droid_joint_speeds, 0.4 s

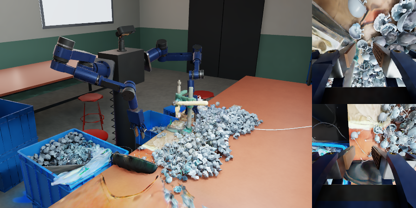R joints -12 8 -110 111 59 -57, 355 -339 140, -1 25 -97, 100 1 0, 37. L joints 9 47 -93 95 -55 -21, 431 184 66, 17 -17 -97, 71 71 0, 37. Camera 1238 -1480 860, -53 78 -34, 83 56 0

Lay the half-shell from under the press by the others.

[0.00, 0.00, 0.00, 0.00, 0.00, 0.00, 0.50, 0.05, 0.14, 0.12, 0.06, 0.03, -0.03, 0.71]
